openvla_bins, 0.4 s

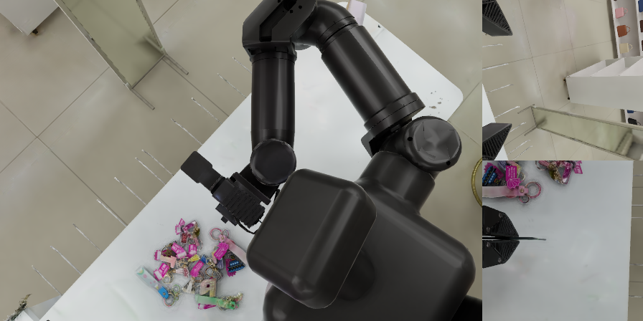R -3 104 885, 2 14 99, 65 -75 9, 3. L -413 327 710, -42 -59 69, 86 -50 10, 103. Camera 1007, 0 -16 -99

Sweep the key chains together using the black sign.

136 94 134 122 121 111 0 128 128 128 128 128 128 255
